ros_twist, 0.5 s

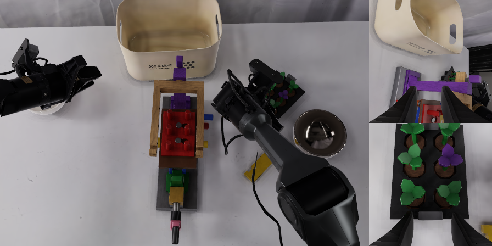R 488 -196 61, 36 -40 -84, -73 -69 2, 38. L 479 168 232, 55 -64 -53, 7 -60 79, 24. Camera -3 -4 968, 45 -1 -89, -3 -100 0

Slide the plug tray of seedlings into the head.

right_twist: {linear: {x: 0.003, y: -0.004, z: -0.009}, angular: {x: 0.00, y: 0.00, z: 0.00}}
right_gripper: {position: 0.038}
left_twist: {linear: {x: 0.000, y: 0.000, z: 0.000}, angular: {x: 0.00, y: 0.00, z: 0.00}}
left_gripper: {position: 0.024}
